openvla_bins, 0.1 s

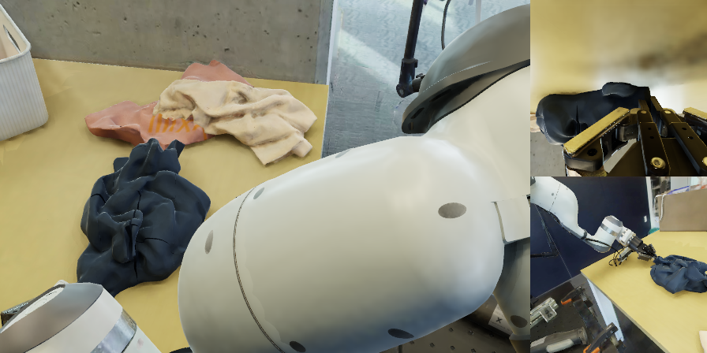R -258 157 746, -11 -17 98, -99 8 -10, 9. Camera 660, 0 -71 -70

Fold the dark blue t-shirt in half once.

128 128 128 128 128 128 1
